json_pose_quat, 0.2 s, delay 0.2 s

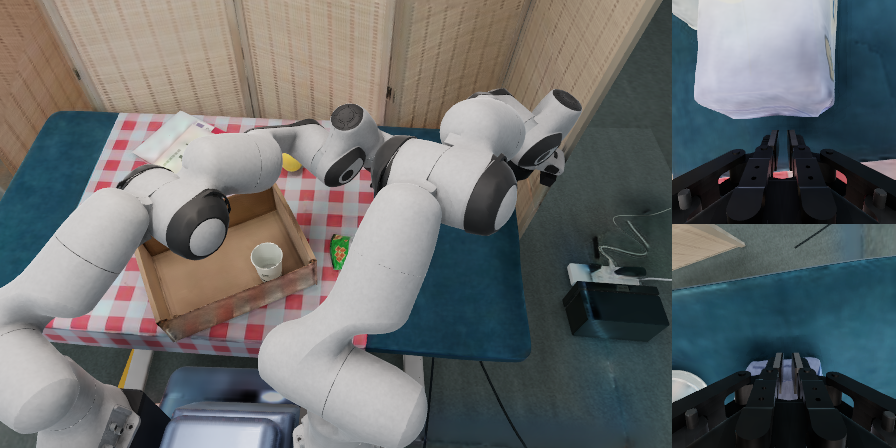R 599 -606 63, 1 21 -98, -98 20 3, 10. L 657 -335 56, 31 -33 -89, -90 20 -39, 10. Camera -236 -262 1065, 58 4 -81, 7 -100 0
{"right": {"position": [0.599, -0.606, 0.063], "rotation": [0.071, -0.629, 0.770, 0.077], "gripper": 0.010}, "left": {"position": [0.657, -0.335, 0.056], "rotation": [0.024, -0.588, 0.774, -0.232], "gripper": 0.010}}

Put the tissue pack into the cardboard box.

{"right": {"position": [0.611, -0.584, 0.051], "rotation": [0.079, -0.627, 0.772, 0.066]}, "left": {"position": [0.650, -0.363, 0.047], "rotation": [0.029, -0.585, 0.772, -0.249]}}
